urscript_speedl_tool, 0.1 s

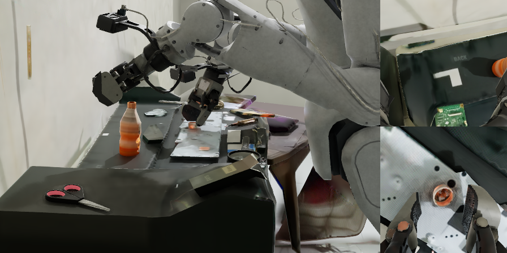R 10 431 1435, -42 87 -26, -52 0 85, 49. L -158 270 1107, -78 58 22, 28 2 96, 121. Camera 511, 0 30 95, 100 0 0

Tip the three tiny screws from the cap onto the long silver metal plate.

speedl(in_tool([-0.004, 0.002, 0.004, 0.00, 0.00, 0.00]), a=5) # right
rq_move(153) # right
speedl(in_tool([0.000, 0.000, 0.000, 0.00, 0.00, 0.00]), a=5) # left
rq_move(0) # left
